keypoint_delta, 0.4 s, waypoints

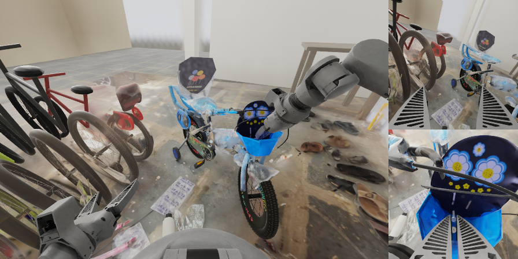R 279 394 536, -12 87 48, 94 -6 34, 10. L -240 429 303, -2 33 95, 94 -32 12, 119. Base. Camera 997, 0 56 83, 100 0 0

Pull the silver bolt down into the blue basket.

R503511512497511468488515467 L500500500 B500500500
